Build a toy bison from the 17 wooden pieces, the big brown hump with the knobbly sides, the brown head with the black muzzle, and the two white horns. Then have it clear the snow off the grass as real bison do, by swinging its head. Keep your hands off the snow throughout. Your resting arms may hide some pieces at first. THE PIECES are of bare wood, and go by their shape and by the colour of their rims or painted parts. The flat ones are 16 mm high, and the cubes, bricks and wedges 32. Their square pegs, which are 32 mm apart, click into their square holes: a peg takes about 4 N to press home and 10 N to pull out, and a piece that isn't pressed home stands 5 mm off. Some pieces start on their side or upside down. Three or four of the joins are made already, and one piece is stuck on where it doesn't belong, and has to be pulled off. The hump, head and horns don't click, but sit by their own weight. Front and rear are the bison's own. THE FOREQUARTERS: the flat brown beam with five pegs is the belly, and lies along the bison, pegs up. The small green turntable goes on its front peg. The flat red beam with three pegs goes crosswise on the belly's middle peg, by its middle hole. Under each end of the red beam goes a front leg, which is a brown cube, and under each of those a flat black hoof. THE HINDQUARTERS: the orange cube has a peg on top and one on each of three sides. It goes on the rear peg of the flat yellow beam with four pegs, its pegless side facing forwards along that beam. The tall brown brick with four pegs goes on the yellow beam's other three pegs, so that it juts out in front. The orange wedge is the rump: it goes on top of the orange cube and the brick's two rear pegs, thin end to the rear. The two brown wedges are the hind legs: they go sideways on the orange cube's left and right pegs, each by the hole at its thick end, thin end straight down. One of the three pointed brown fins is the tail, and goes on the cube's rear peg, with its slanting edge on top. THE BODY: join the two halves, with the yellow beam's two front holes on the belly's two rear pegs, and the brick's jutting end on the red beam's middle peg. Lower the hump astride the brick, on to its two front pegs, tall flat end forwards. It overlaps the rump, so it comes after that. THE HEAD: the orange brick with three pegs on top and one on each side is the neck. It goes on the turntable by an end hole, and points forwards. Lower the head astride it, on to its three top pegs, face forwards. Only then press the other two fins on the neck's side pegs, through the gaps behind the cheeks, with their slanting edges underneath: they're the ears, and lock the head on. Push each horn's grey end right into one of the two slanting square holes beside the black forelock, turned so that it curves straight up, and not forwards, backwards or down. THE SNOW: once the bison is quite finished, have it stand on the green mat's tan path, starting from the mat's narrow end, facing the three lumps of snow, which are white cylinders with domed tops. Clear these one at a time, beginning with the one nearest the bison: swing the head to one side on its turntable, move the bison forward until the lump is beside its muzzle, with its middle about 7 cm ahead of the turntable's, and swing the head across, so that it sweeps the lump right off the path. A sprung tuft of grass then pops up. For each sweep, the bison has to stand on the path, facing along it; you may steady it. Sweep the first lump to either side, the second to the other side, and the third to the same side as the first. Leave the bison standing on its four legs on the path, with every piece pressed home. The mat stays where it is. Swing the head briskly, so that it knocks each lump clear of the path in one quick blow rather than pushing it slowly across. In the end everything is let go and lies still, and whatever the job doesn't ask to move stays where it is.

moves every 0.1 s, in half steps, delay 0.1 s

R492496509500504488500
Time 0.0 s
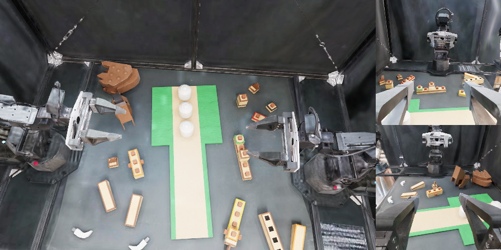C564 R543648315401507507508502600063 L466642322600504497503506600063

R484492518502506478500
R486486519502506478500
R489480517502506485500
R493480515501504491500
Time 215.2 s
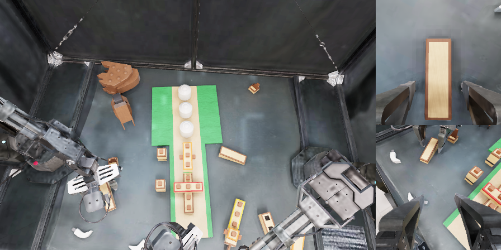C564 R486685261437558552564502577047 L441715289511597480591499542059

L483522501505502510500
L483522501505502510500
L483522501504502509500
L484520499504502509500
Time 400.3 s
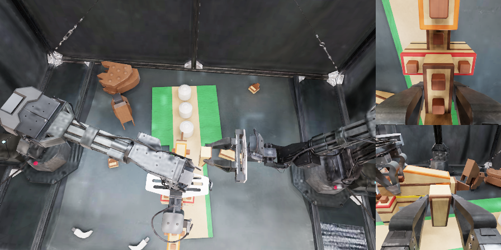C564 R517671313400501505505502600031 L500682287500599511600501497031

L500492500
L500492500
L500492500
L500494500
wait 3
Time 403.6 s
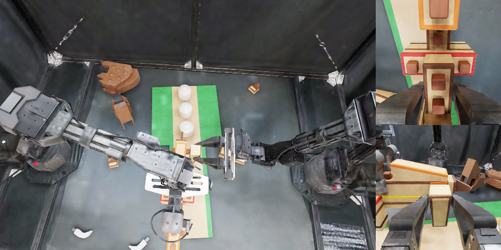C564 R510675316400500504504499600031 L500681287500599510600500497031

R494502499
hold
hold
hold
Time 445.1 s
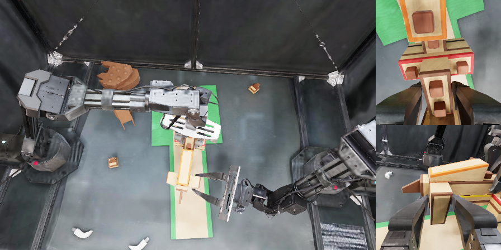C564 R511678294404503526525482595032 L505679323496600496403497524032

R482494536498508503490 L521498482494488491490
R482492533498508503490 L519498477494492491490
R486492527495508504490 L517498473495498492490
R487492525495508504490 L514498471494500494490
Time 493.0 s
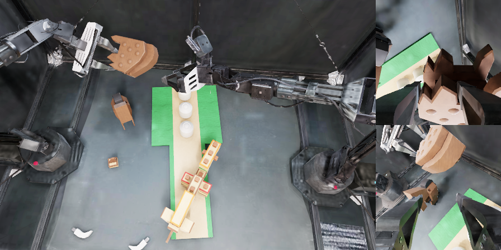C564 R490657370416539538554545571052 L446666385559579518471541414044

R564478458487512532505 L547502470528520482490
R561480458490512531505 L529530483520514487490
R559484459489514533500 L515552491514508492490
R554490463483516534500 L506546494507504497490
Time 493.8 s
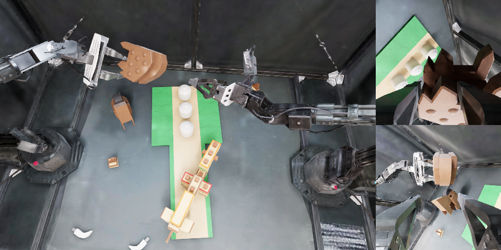C564 R511648358415508552538579549059 L455667381571565526469562428044

R456552510493504496500 L502516497
R437562525496502491500 L500516496
R429556527498502492500 L502514497
R452538520500502493500 L500516496
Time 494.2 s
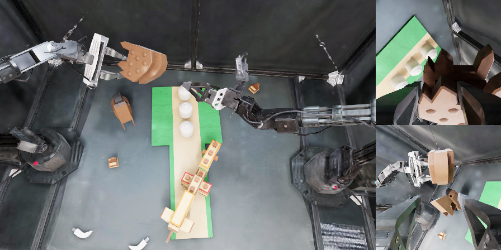C564 R504654359417509554538581545059 L455667381571565526469562428044

R457534520500502493500 L502516497
R456534522501502494500 L500516496
R456538522500500493500 L500514496
R471528517 L500516496
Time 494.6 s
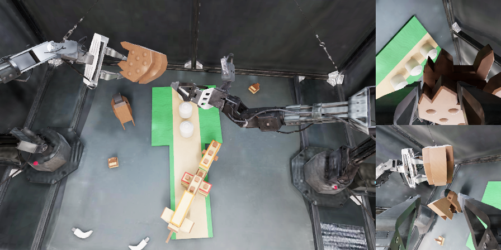C564 R497658361417511555540581544059 L455667381571565526469562428044

R475526517 L500516496
R476524516 L500516496
R478526517 L502514497
R482522514 L502514497
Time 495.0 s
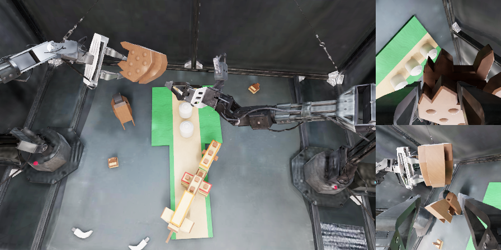C564 R493660364417512555541580544059 L455668381571565526469562428044

R483522513 L501514498
R483522513 L501514498
R483522513 L501514498
R485520512 L500514500
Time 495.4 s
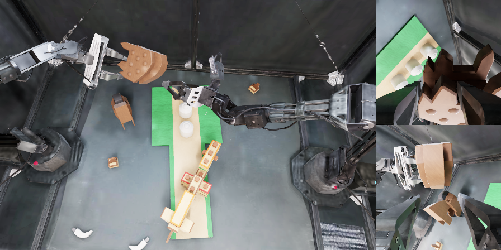C564 R491661365417512555541580544059 L455668381571565525469562428044

R489516510 L501512498
R493514507 L501514498
R494512506 L501514498
R496512507 L501514498
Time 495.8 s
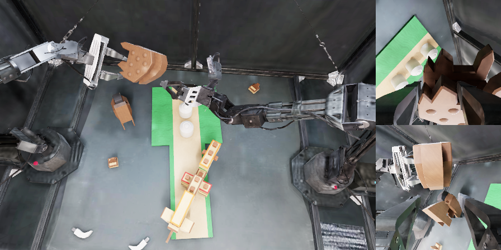C564 R489662366417512555541580544059 L455668381571565526469562428044

R496514507 L501512498
R495514504 L501514498
R495514504 L501512498
R495512504 L501512498
R496512507 L501514498
R497514505 L501514498
R497514505 L501512498
R497514505 L501512498
R497514505 L501514498
R497514505 L500512500
R498508503 L501512498
R497504501 L501514498
R497504501 L501514498
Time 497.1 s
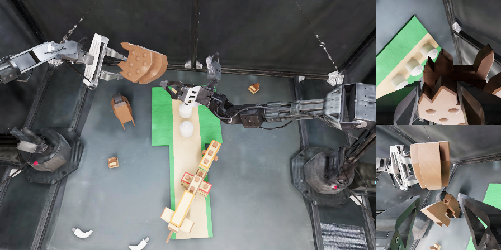C564 R489664366417513555541580544059 L455668381571565526469562428044

L501512498
R499504502 L501512498
R499504502 L501514498
L501514498
L501512498
R496492510502498497500 L501512498
R496484518501496494500 L501514498
R494474525503496492500 L501514498
R494466525504494493500 L501514498
R495458523504494493500 L501512498
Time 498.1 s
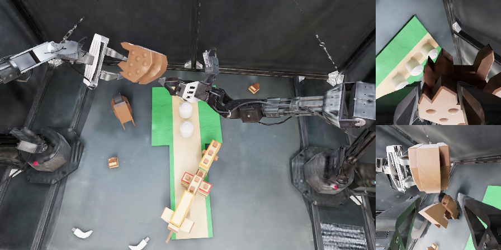C564 R488663369417516553544578545059 L455668381571565526469562428044

R497452524504492493500 L500512500
R489460517504494498500 L501512498
R487474513 L501512498
R485484509 L501512498
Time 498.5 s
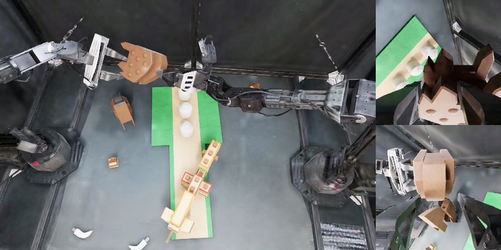C564 R487659373416519551546575547059 L455668381571565526469562428044

R488494504 L501512498
R490500505 L501512498
R489502507 L501510498
R486500510 L501510498
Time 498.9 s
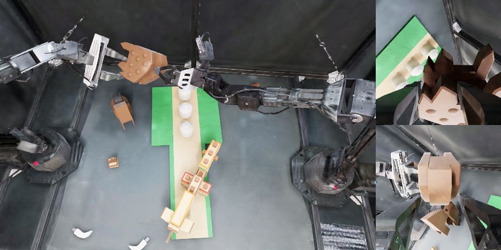C564 R484657375415518550545575548059 L455668381571566525469562428044

R485500509 L500510500
R493498507 L500510500
R497498505 L501508498
L501508498
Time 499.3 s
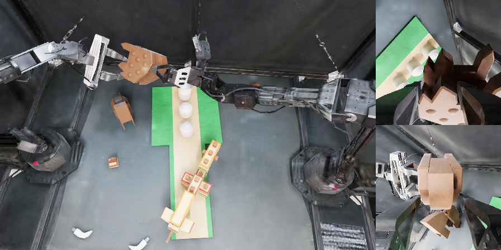C564 R482658376415518550545575548059 L455668381571566525468562428044

L500508500
R500494500 L501508498
R500494500 L500506500
L500506500
L501506498
L500506500
R500496500 L500506500
L500508500
L500506500
L500506500
L501508498
R500500500500500500460 L501506498
R500498500500500500460 L500506500
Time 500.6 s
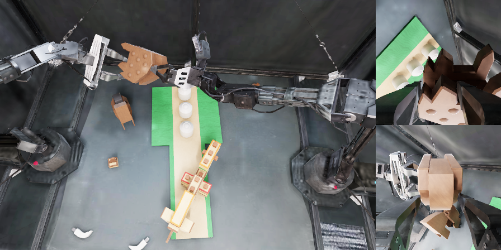C564 R482658376415518550545575548052 L455668381571566525468562428044

R500500500500500500460 L500506500
R499500497500500500467 L501506498
R499500497500500500467 L500508500
R499498497500500500467 L500506500
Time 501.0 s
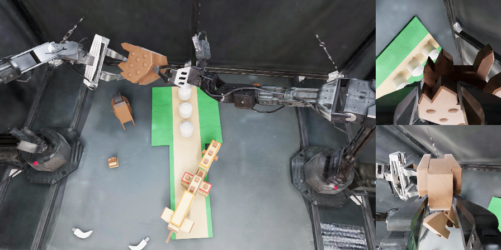C564 R482658376415518550545575548034 L455668381571566525468562428044

L500508500
L501506498
L500506500
L500506500
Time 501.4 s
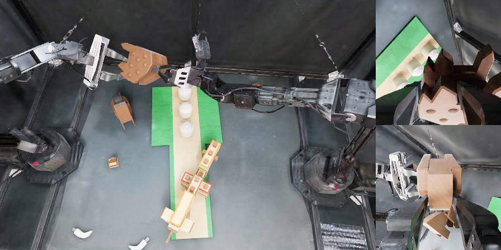C564 R482658376416518550545575548034 L455668381571566525468562428044

L501506498
L500506500
L500506500
L500506500
L501506498
L500506500
L500506500
L500506500
L500506500
L501506498497500501519
L500506500497500501519
L500506500499500502516
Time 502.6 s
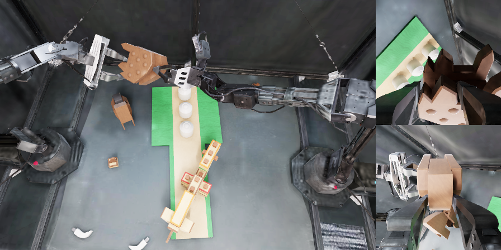C564 R482658376416519550545576547034 L455669381571566525468562428053

L500506500
L500506500
L500506500
L500506500
L480486490
L458466483
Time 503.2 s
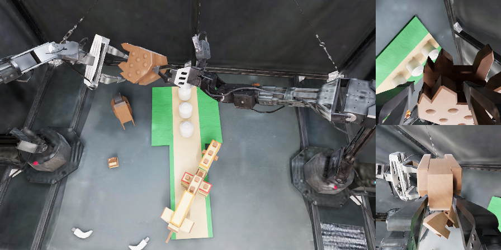C564 R482658376416519550545576548034 L455668380571566525468561428062

L443448478
R503502507 L438442482
R508496486485496498490 L442444487
R513494468471490494490 L446448488
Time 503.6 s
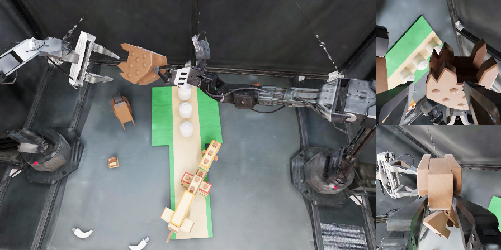C564 R482658375415519550545576547034 L446661376571567524467561427062

R519488451463486491490 L467466493
R523486444461486490490 L485482502
R526484439461486487490 L494492506
R528486433460486485490 L499494506
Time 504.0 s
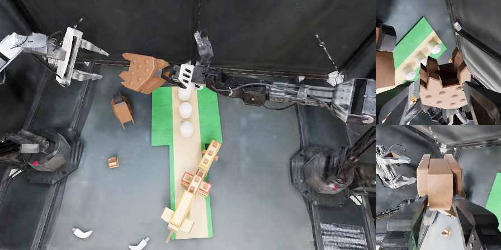C564 R485656368414533538546583531034 L441656374571567524468560427062

R528484425460486485490 L497494508
R527476423463488484490 L497494508
R527476423464490482490 L497496508
R526476417468488480490 L499496506
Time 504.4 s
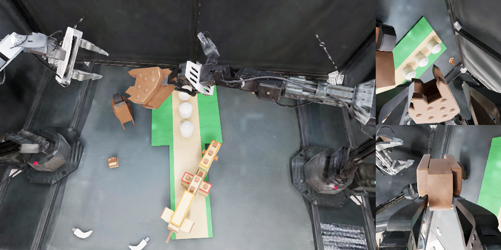C564 R491653356416550523553584512034 L441656374571567524467560427062

R524474416471490479490 L499496506
R526476417472492478490 L499496506
R526478417473492476490 L497496508
R528480418474492474490 L499496506
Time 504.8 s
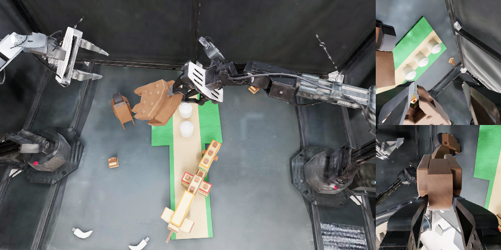C564 R496649343423563509563577498034 L441656374571567524467560427062

R528480418475494472490 L499496506
R528480418476496471490 L499496506
R529482416481498467490 L499496506
R529486416482500465490 L499496506
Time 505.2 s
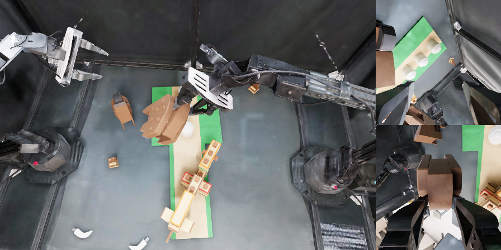C564 R502644330435576497575565487034 L441656374571567524467560427062

R528492418482502461490 L499496506
R527502423483504456490 L499496506
R524506428486506454490 L499496506
R522508431490508451490 L499496506
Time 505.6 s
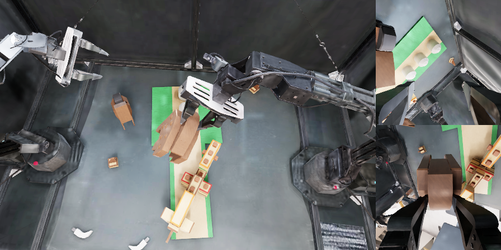C564 R508639317452587491586545478034 L441656374571567524467560427062

R519512439495510452490 L499496506
R518516445496512453490 L497496508
R516520456500516455490 L497496508
R514522462501520456490 L497496508
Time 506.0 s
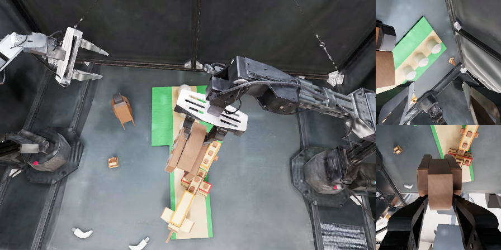C564 R511638308472596490593524470034 L441656374571567524467560427062

R510526469505522458490 L497496508
R507528474507522459490 L499496506
R505534477506514471490 L497498505
R506538480503504483490 L498500503
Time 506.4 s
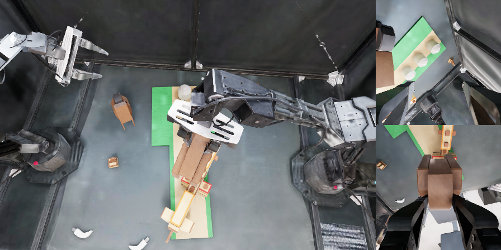C564 R513639303493600495590504457034 L441656374571566524468561428062

R503536483501500491490 L498500503
R505534484500500493490
R507528485500498493490
R510522485
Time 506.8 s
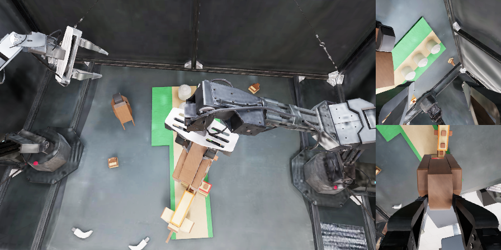C564 R513644301499600496589499455034 L441656374571566524468561428062

R512522484
R512518484
R511514486
R509510489
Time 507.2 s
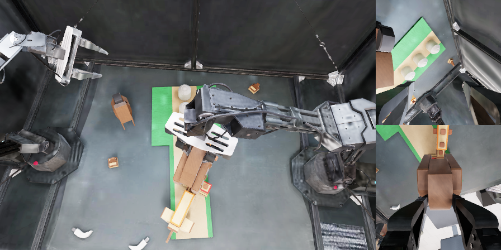C564 R513646300499600496590499455034 L441656375571566525468561428062

R508506491
R510508492
R510506492
R510506492
R511508490
R510506492
R507506493
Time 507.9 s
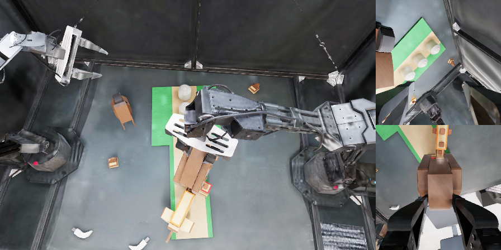C564 R513647299499600496590499455034 L440656375570567525468561428062

R506504494
R506506494
R506506494
R506506494
R506504494
R506504494
R505506496
R505504496
R505504496
R505504496
R505506496
R505504496
R505502496
R505504496
R505504496
R504510493
R505514489500500500490
R505518489
R505516489
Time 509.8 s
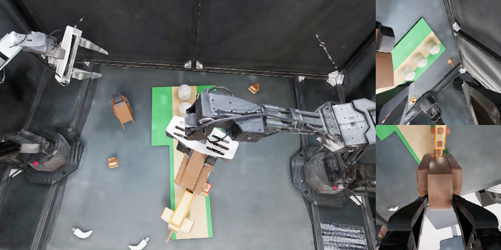C564 R514648298500600496589498455034 L440656375570567525468561428062

R505518489
R505514492500502500490
R505508496
R505506496
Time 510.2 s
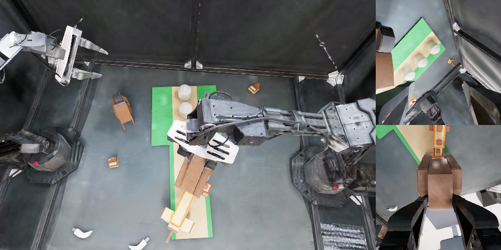C564 R514650297499600496589499455034 L440656375570567525468561428062

R504504498
R504504498
R504504498
R504504498
R504504498
R504504498
R504504498
R504502498
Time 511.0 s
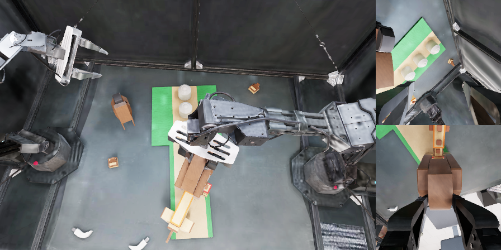C564 R514650297499600496589499454034 L440656375570567525468561428062

hold
hold
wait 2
R499506497
R501512494
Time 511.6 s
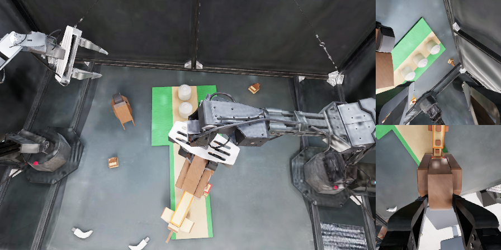C564 R514651297499600496589499455034 L440656375570567525468561428062

R500510493
R500504496
R500516500
R499530502
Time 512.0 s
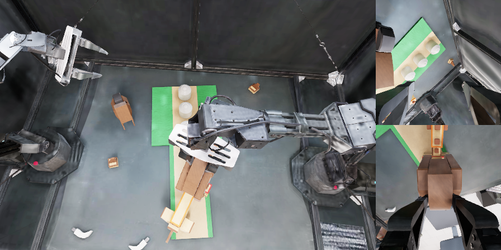C564 R515652296500600496589499455034 L440656375570567525468561428062

R497538501
R497540501
R499544502
R499542502
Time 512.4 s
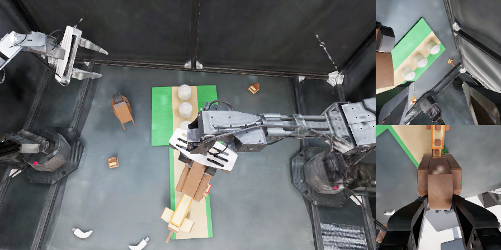C564 R514659296499600496589499454034 L440656375570567525468561428062

R500540500
R499532502
R499528502
R500516500
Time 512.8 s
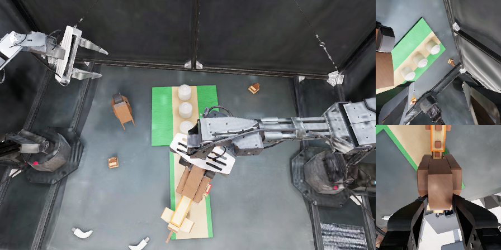C564 R515665296499600496589499454034 L440656375570567525468561428062

R500514500
R500514500
R500516500
R500516500
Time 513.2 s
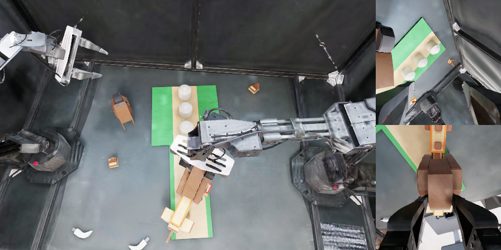C564 R515668296499600496589499454034 L440656375570567525468561428062

R500518500
R500512500
R500506500
hold
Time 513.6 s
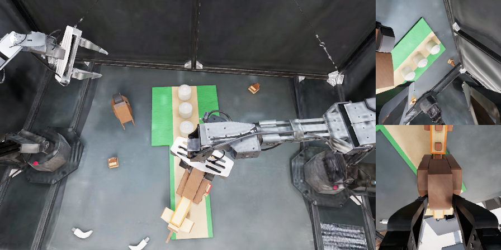C564 R515670296499600496589499454034 L440656375570567525468561428062

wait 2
R500500500500498500517 L500512500490512508500
R500500500500498500517 L499522502482522514500
R500470500500500500515 L497530505478528520500
R500442504 L496532502478528520500
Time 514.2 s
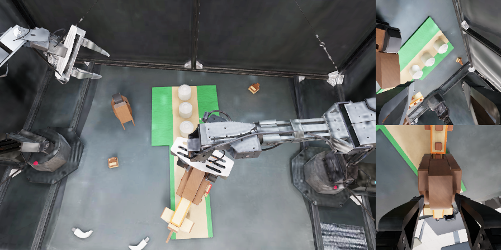C564 R515670296499600496589499454048 L440658375569570517461556427062

R498446503 L497522501484520514500
R489450510507494507500 L496522502484522514500
R482450517514490511500 L496528502482526517500
R470460533524484518500 L496534502478530520500
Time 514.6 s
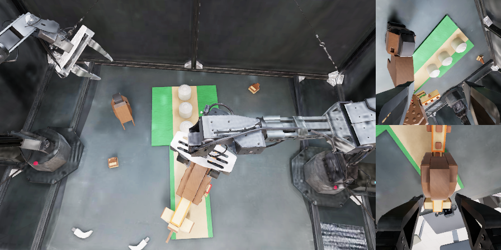C564 R515662296499600497589500455050 L439662375563578498445543428062

R460472541529478521500 L496536502477530521500
R450488554532474520500 L496538500477532521500
R443494561535474519500 L499538494477534521500
R441504564535474515500 L503536492477534521500
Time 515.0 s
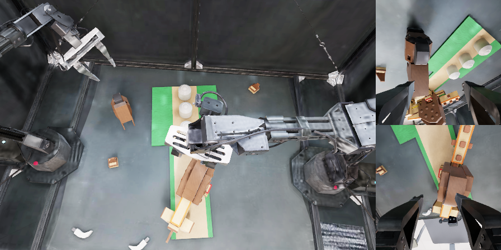C564 R509658304487598514594517471050 L437670376549584475427523435062

R439516568533476511500 L501536491477534521500
R438526572531478507500 L502534489477534521500
R437530574531478507500 L503532488477534521500
R439534575530478505500 L507542481486524515500
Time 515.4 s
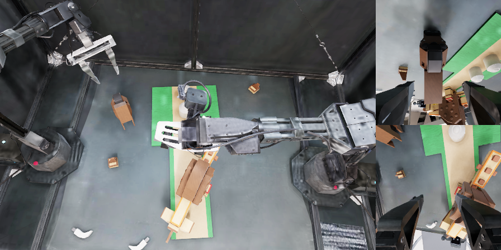C564 R499659314475593528596528492050 L437677376531584455414504448062

R441538572531476503500 L508554476493514507500
R442544570531476500500 L507536481498506503500
R443546568531474500500 L503518483
R443548568532474499500 L500504486
